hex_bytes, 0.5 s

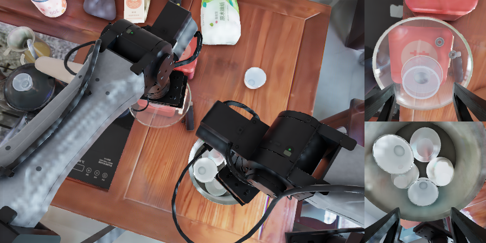R 124 494 16, 5 100 -6, 73 1 69, 62. L -49 516 192, -1 99 16, 99 4 -16, 71. Camera 630, 1 97 24, 100 -1 0

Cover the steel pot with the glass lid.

9F0A9478A842843ACA609804804818800800800456
